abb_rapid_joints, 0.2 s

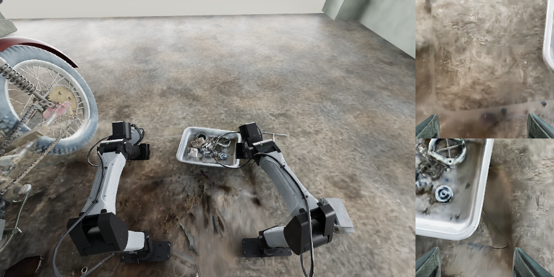R joints 15 81 76 -52 10 15, 354 -186 222, 56 -3 -83, -4 -100 0, 54. L joints 6 83 80 -57 4 6, 357 283 228, 52 -1 -86, -1 -100 1, 63. Camera -101 -7 892, 62 -2 -78, -3 -100 -1
T_ROB_R: MoveAbsJ [15.3,81.1,76.1,-52.0,10.3,15.0], vmax, fine, tool0;
T_ROB_R: g_MoveTo 53.8;
T_ROB_L: MoveAbsJ [6.2,83.0,80.4,-56.5,3.8,5.7], vmax, fine, tool0;
T_ROB_L: g_MoveTo 62.9;

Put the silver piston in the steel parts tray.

T_ROB_R: MoveAbsJ [15.0,81.4,76.1,-52.0,9.8,14.9], vmax, fine, tool0;
T_ROB_R: g_MoveTo 54.4;
T_ROB_L: g_MoveTo 62.7;
